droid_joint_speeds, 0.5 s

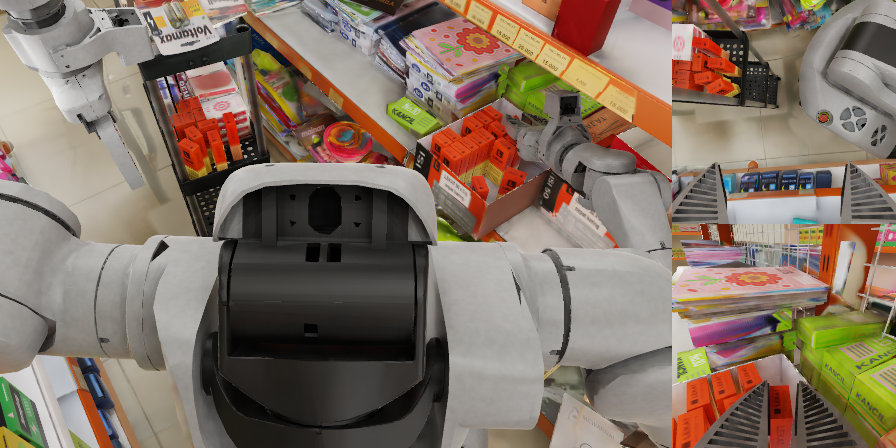R joints -75 -37 8 -111 38 -41 2, 663 -349 108, 90 13 -42, 14 -99 0, 27. L joints -113 61 163 -134 -71 72 -45, 357 317 307, 16 1 -99, -86 -50 -14, 119. Camera -203 -15 840, 63 3 -78, 3 -100 -2

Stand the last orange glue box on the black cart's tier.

[0.00, 0.00, 0.00, 0.02, -0.01, 0.01, 0.01, 0.76, 0.00, 0.00, 0.00, 0.00, 0.00, 0.00, 0.00, 0.01]
